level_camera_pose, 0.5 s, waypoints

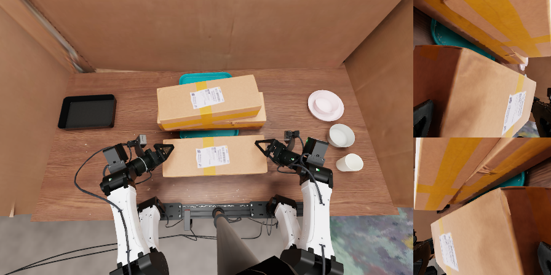R 217 706 208, -67 52 54, 57 82 -8, 94. L -163 705 191, 63 52 57, 56 -82 14, 94. Camera 900, 0 94 33, 100 1 0
R554676302433552554557582492094 L459676298563552557556418514094

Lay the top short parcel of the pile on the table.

R547677298421542545544589494094 L467677294576541550542410510094
